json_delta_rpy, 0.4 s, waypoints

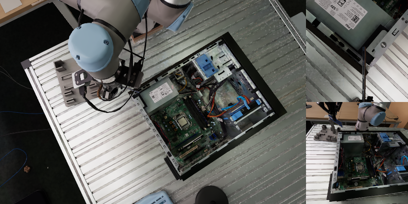R 290 -221 239, 0 0 -100, 69 -73 0, 3. Camera 477 -194 885, -13 7 -99, 48 88 0

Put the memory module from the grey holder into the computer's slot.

{"arm": {"position": {"x": 95.1, "y": 130.9, "z": -3.6}, "rotation": {"roll": -0.2, "pitch": 0.1, "yaw": -23.6}, "grip": 0.01}}
